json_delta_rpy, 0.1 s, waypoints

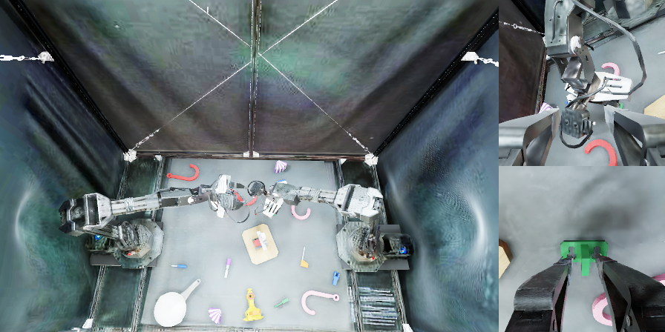R 161 -111 22, -1 -3 -100, 87 -49 0, 21. L 145 20 240, 19 -86 -47, -89 6 -46, 43. Camera -219 16 1240, 44 -1 -90, 1 -100 1

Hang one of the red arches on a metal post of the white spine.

{"right": {"position": {"x": 0.0, "y": 0.0, "z": 2.0}, "rotation": {"roll": 0.9, "pitch": -0.8, "yaw": -0.6}, "grip": 0.36}, "left": {"position": {"x": 28.9, "y": 13.6, "z": 12.3}, "rotation": {"roll": 1.7, "pitch": -3.0, "yaw": 0.1}, "grip": 0.72}}
